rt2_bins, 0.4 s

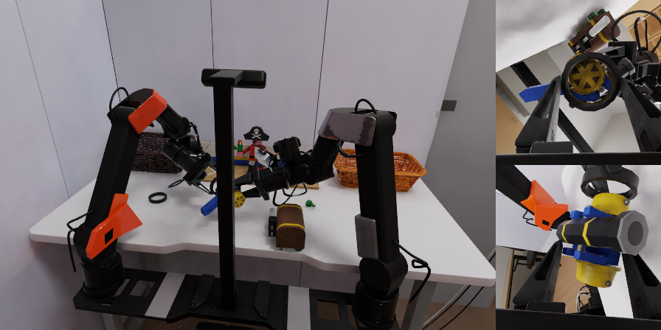R 195 24 103, -5 94 -33, 50 -26 -82, 58. L 240 88 95, -38 -83 -40, 61 -55 57, 58. Camera -556 -117 520, 90 13 -41, 14 -99 1

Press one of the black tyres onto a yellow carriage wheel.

0 128 128 128 128 128 128 207 126 126 123 122 133 131 209
